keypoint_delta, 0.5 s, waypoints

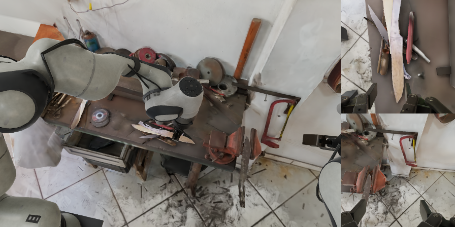R 413 564 267, 9 88 47, 98 -1 -19, 88. L 35 854 459, -6 99 13, 34 -10 93, 49. Camera 957, 0 84 54, 100 0 0

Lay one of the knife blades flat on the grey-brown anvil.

L525512507492500505498501493
